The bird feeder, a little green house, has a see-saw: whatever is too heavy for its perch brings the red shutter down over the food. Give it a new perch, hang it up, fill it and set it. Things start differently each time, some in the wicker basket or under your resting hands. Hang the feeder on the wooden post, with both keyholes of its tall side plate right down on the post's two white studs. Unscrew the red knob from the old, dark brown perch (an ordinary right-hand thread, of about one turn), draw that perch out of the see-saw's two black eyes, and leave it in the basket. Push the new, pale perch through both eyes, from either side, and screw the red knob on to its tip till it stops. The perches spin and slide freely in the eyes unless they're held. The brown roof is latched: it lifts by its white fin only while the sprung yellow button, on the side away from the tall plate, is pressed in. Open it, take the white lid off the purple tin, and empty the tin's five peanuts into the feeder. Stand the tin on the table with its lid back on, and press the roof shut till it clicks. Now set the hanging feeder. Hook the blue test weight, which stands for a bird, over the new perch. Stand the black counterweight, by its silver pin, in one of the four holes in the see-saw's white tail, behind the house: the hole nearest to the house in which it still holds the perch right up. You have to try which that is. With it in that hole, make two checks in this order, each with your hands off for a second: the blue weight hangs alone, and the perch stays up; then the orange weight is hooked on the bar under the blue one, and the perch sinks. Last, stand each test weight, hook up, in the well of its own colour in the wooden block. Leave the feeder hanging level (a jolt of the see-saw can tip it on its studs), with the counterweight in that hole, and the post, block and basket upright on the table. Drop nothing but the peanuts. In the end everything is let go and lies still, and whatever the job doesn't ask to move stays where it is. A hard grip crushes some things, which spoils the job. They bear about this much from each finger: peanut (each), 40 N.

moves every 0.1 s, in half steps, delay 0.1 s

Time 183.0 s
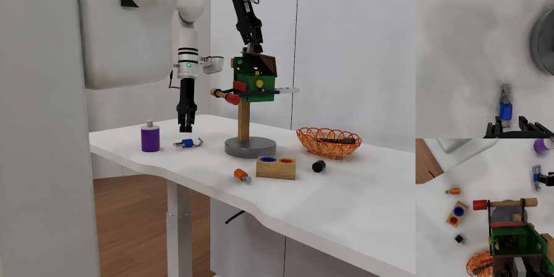C514 R530503486533594513468498595026e528412431 L485557511496598479544482412034e443451517

R484524494500500498500
R488520496502500498500
R492512498
R496510500
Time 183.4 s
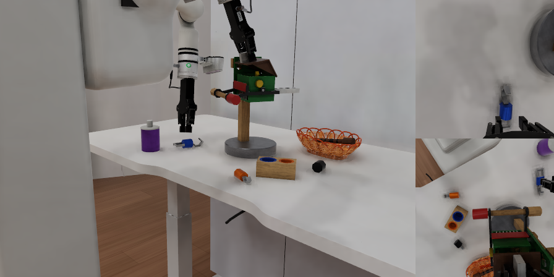C514 R526508485534593514467498594026e527414433 L485557511496598479544482412034e443451517

R498512500
R496514498500500498500
R496512496
R496512498e502518504
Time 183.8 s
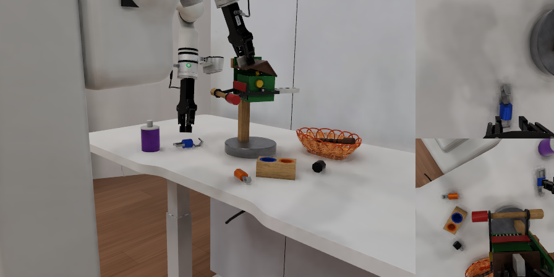C514 R526510485535593514467498594026e527415434 L485557511496598479544482412034e443451517

R496512500e502518504
R496510498
R498504498
hold
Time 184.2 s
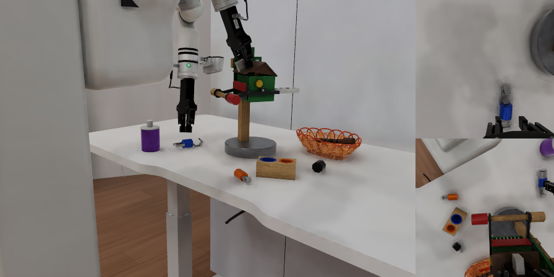C514 R525511485535593514467498594026e526417434 L485557511496598479544482412034e443451517

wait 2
R498506498
R498510498500500498500
R496512498
R496512498
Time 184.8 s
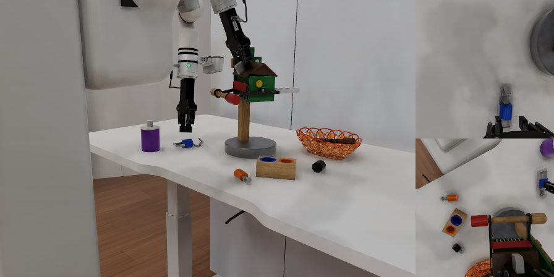C514 R524513485536592514467499594026e526418435 L485557511496598479544482412034e443451517

R498510500
R498506500
R500500500
hold
